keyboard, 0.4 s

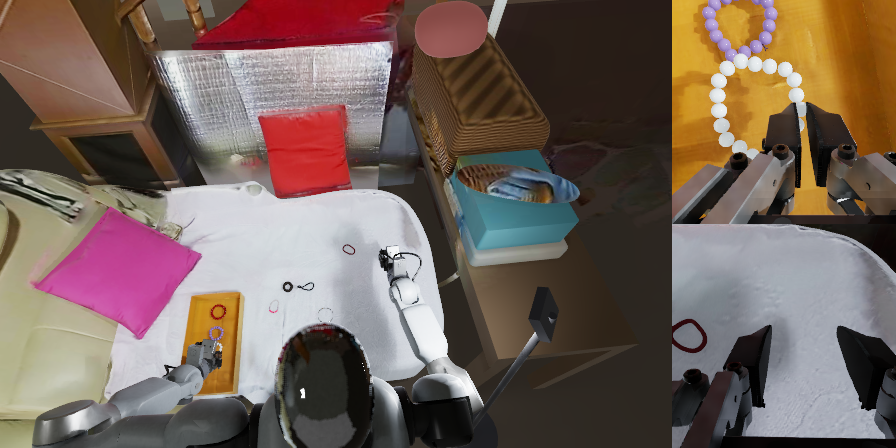R 174 1305 772, -8 50 86, 100 0 10, 44. L -473 1401 390, 4 85 53, 99 2 -11, 9. Camera 1433, -2 82 57, 100 3 0

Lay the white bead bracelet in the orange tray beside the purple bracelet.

L> a2 f18 s1 x4
